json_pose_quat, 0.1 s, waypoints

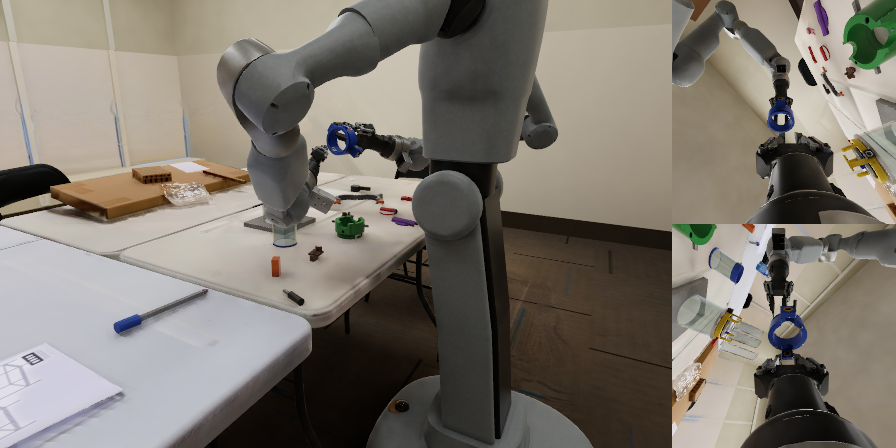R 393 -105 274, 55 77 32, -57 6 82, 26. L 370 -8 223, 27 -94 23, 56 -4 -83, 22. Camera -246 975 371, 49 -82 -29, -86 -51 0
{"right": {"position": [0.393, -0.105, 0.274], "rotation": [0.440, 0.025, 0.582, 0.684], "gripper": 0.026}, "left": {"position": [0.370, -0.008, 0.223], "rotation": [0.316, 0.084, 0.615, -0.718], "gripper": 0.022}}

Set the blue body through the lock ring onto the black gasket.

{"right": {"position": [0.395, -0.103, 0.272], "rotation": [0.440, 0.008, 0.589, 0.679], "gripper": 0.000}, "left": {"position": [0.368, 0.008, 0.233], "rotation": [0.315, 0.085, 0.614, -0.719], "gripper": 0.024}}
